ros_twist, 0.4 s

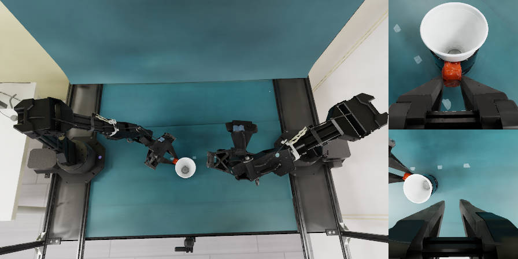R -63 -112 255, 36 19 -91, -2 -98 -21, 15. L -25 68 63, -41 -64 -65, -84 55 -2, 19. Camera -238 -7 1002, 35 -1 -94, -3 -100 0

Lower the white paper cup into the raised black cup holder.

right_twist: {linear: {x: 0.000, y: 0.001, z: 0.001}, angular: {x: 0.00, y: 0.00, z: 0.00}}
right_gripper: {position: 0.016}
left_twist: {linear: {x: -0.001, y: 0.001, z: -0.001}, angular: {x: 0.00, y: 0.00, z: 0.00}}
left_gripper: {position: 0.000}
